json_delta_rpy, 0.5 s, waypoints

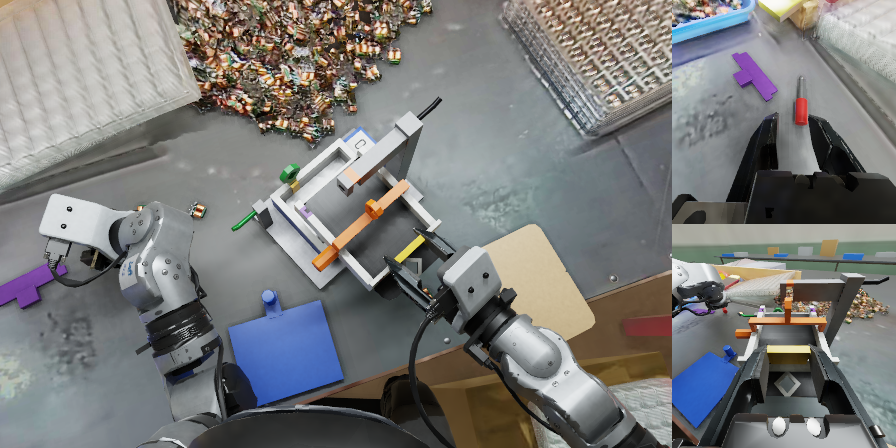R 252 -73 132, 70 67 -25, 69 -72 -1, 40. L 277 319 39, 10 74 -67, 99 -15 -2, 31. Camera 107 3 718, 28 0 -96, 2 -100 0

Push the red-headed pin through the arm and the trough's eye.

{"right": {"position": {"x": 1.3, "y": -0.3, "z": -0.4}, "rotation": {"roll": -0.2, "pitch": -0.1, "yaw": -0.1}, "grip": 0.00}, "left": {"position": {"x": 9.9, "y": -7.6, "z": 8.3}, "rotation": {"roll": 1.1, "pitch": -1.4, "yaw": -1.7}, "grip": 0.41}}
